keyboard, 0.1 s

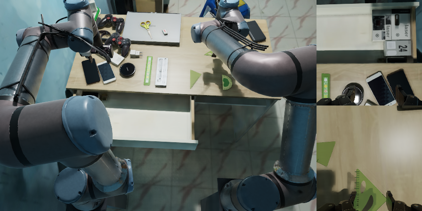R 277 927 786, 0 100 0, 17 0 98, 53. L -274 784 619, 0 100 0, -100 0 8, 72. Camera 997, -2 89 45, 100 2 0

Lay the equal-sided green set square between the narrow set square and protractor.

R> a2 s14 e8 x40
